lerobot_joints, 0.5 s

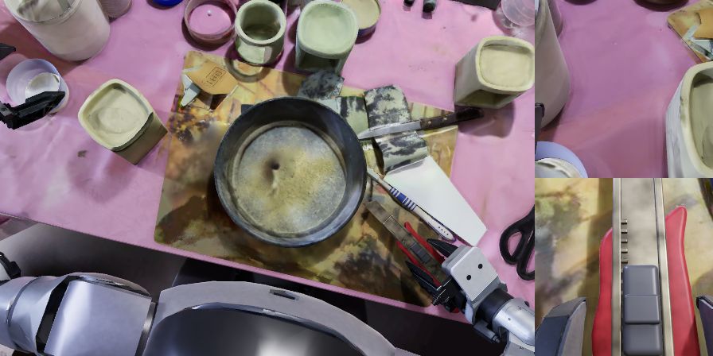R joints 26 -32 -18 -11 4 2 67, 141 -199 31, 42 63 -65, 82 -57 -2, 41. L joints 3 60 50 -1 -13 45 -82, 232 338 180, 68 -41 -61, -49 -87 4, 81. Camera 82 14 729, 16 4 -99, 23 -97 0
{"right_j1.pos": 26.1, "right_j2.pos": -31.7, "right_j3.pos": -17.6, "right_j4.pos": -11.0, "right_j5.pos": 4.4, "right_j6.pos": 2.3, "right_j7.pos": 66.7, "right_grip.pos": 50, "left_j1.pos": 3.3, "left_j2.pos": 59.9, "left_j3.pos": 50.0, "left_j4.pos": -0.6, "left_j5.pos": -12.8, "left_j6.pos": 45.0, "left_j7.pos": -82.4, "left_grip.pos": 100}

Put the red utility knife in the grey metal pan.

{"right_j1.pos": 22.9, "right_j2.pos": -44.0, "right_j3.pos": -26.5, "right_j4.pos": -38.6, "right_j5.pos": 19.0, "right_j6.pos": 33.5, "right_j7.pos": 68.5, "right_grip.pos": 18, "left_j1.pos": 3.3, "left_j2.pos": 59.9, "left_j3.pos": 50.0, "left_j4.pos": -0.6, "left_j5.pos": -12.8, "left_j6.pos": 45.0, "left_j7.pos": -82.4, "left_grip.pos": 100}
